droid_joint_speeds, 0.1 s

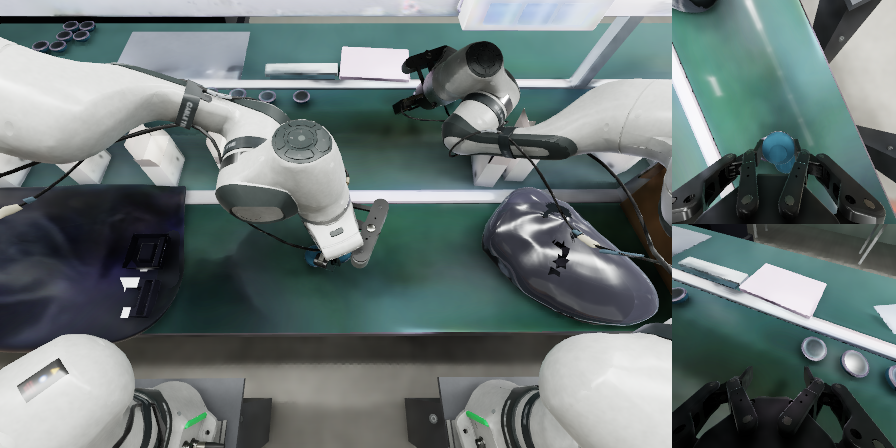R joints -43 77 59 -87 -97 151 31, 801 -226 44, 56 16 -81, 36 -93 7, 85. L joints 47 56 -79 -145 77 132 23, 322 -10 77, 0 -15 -99, -91 40 -6, 53. Camera 62 3 704, 46 -1 -89, -1 -100 0

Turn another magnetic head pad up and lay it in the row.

[-0.48, -0.08, 0.13, -0.80, 0.29, 0.17, -0.53, 0.06, 0.56, -0.03, -0.01, -0.31, 0.38, 0.61, -0.93, 0.85]
